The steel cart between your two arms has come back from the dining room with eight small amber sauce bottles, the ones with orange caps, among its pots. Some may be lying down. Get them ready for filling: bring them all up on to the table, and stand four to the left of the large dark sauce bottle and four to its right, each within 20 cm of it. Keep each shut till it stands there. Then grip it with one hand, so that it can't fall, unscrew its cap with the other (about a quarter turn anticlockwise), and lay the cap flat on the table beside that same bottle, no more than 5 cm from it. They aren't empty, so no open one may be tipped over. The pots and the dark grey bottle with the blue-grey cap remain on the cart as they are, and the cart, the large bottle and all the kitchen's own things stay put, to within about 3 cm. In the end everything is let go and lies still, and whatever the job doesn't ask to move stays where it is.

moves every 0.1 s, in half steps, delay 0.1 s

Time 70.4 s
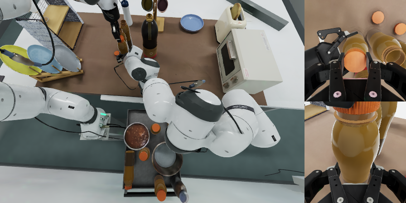C571 R450655393462545581590499543059e527584260 L451625389499600499485501599041e399536283

R498504496 L504480500502488498490
R498504496 L504474500502490498490
R498504496 L506470499504492498490
R498504496 L506464501504492498490
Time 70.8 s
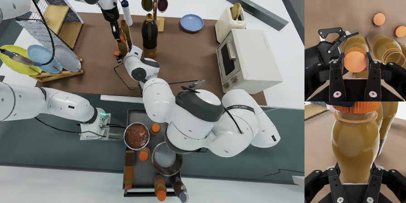C571 R450655393462545581590498544059e527584260 L450625388499600498482502598041e399536283

R500504496 L508462501504494498490
R500504496 L508464501504494498490
R500504496 L508468501504494498490
R500504496 L508474501504494498490
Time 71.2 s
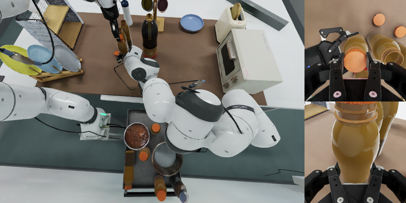C571 R450655393462545581590498544059e527584260 L450623389499600497482502598041e399536283

R500504496 L508476501506494497490
R500504496 L506476501506494497490
R500504496 L506476501506494497490
R500504496 L506478499504494498490
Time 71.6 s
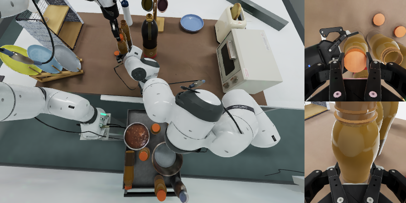C571 R450655393462545581590498544059e527584260 L451622389499600498481502598041e399536283

R500504496 L502484498
R500504496 L498490496
R500504496 L495496494
R500504496 L495500494
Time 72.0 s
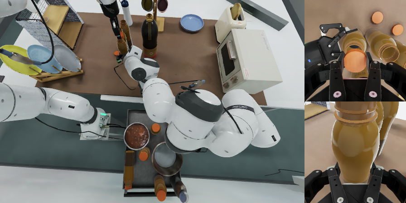C571 R450655393462545581590498544059e527584260 L451620389500600500479500598041e399536282

R500504496 L497502494
R500504496 L498504496
R500504496 L498504498
R500504496 L498504498
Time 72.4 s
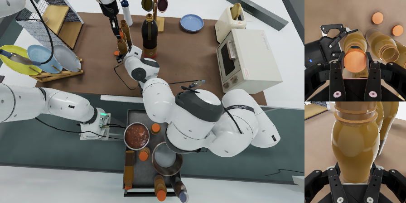C571 R450655393462545581590498544059e527584260 L451620389500600499479501598041e399536282

R500504496 L500504498
R500504496
R500504496
R500504496
R500504496
R500504496
R500504496498500502529 L490500497
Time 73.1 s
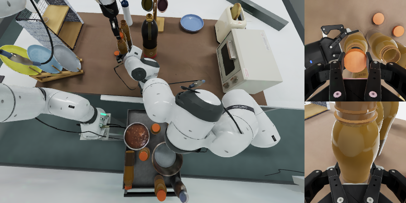C571 R450655393462545581590498544059e526584260 L451620388500600499479501598041e399536282

R500504496498500502529 L477500492502498500490
R506504483498500502529 L444498480502496498490
R511498471500500504521 L414496467502494496490
R529482433496500504509 L402504462503492494490
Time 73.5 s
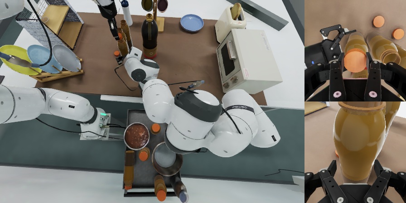C571 R451658392463546580590495544088e527585258 L446621387500600499476501597041e398537278

R548470397494500505500 L399514458503494494490
R572452362486502503500 L426542463503494494490
R594444342476502502500 L451570475503494494490
R618434355468504501500 L477612490503494494490
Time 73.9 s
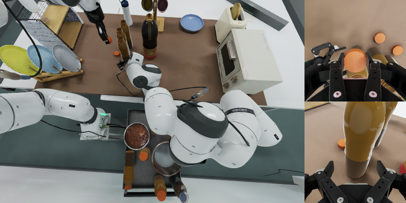C571 R456655379463546581589491545088e532580248 L433624381502600500470501595041e395538270

R636436378460504498500 L490644499503494494490
R622454413460502498500 L498664504503492494490
R602480439462498498500 L503676508501490494490
R566510457466496499500 L511672513500494496490
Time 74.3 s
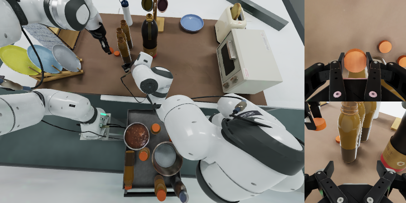C571 R471641367467553578590493543088e547565238 L432646379505600503465499594041e396538271

R539524470474496501500 L520668518
R522528476480498502500 L522638520
R516526478484498502500 L524614522
R514524480488498501500 L522582522
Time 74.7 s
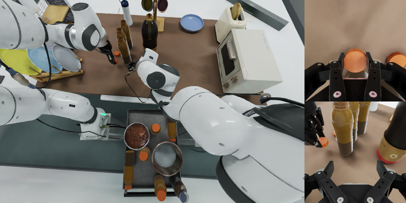C571 R474642366467558575590496543088e553557240 L432667379506600503464500593041e398536282

R512522481488498501500 L518558520
R510520481488498503500 L516536516
R504514483488498503500 L516520515
R501506488490498505500 L516512515
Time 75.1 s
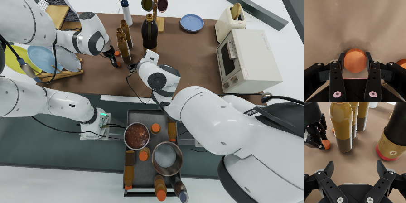C571 R476645364467560573590496544088e555556241 L433673380506600502464500593041e400536289

R499500494494500505500 L516510515
L514510515
R498496502 L514510515
R498496502 L513510513
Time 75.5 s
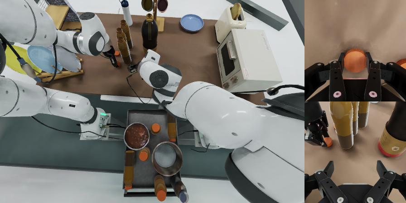C571 R476645363466563570590500544088e557554244 L433673380506600502464500593041e400536290

R498496502 L511510511
R498496504 L509506509
R498496504 L507504505
R501496506
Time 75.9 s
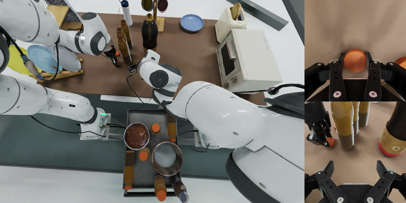C571 R476645362465563570590500545088e557553244 L434674382506600502464501593041e401536293

R501496506
R501498506
R497498492500494498486 L500498500502500500521
R492500479497488494486 L500498500502500500521
